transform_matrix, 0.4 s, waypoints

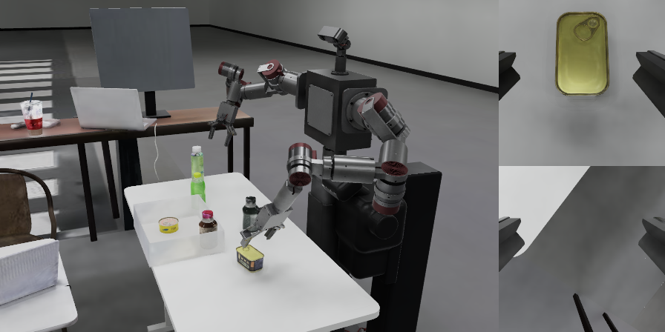R 320 -476 156, 32 -3 -95, 62 -75 23, 82. L 462 418 106, 15 -55 -82, -97 -26 -1, 80. Camera 939 1676 853, -32 -88 -34, -94 34 0
right matrix: 0.713 0.623 0.321 0.320 0.665 -0.746 -0.028 -0.476 0.222 0.234 -0.947 0.156; gripper: 0.082
left matrix: 0.206 -0.966 0.154 0.462 -0.791 -0.257 -0.555 0.418 0.576 -0.008 -0.818 0.106; gripper: 0.080

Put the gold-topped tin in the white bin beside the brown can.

right matrix: 0.714 0.622 0.321 0.320 0.664 -0.747 -0.028 -0.476 0.222 0.233 -0.947 0.156
left matrix: 0.204 -0.968 0.150 0.469 -0.793 -0.253 -0.554 0.387 0.574 -0.006 -0.819 0.045; gripper: 0.082
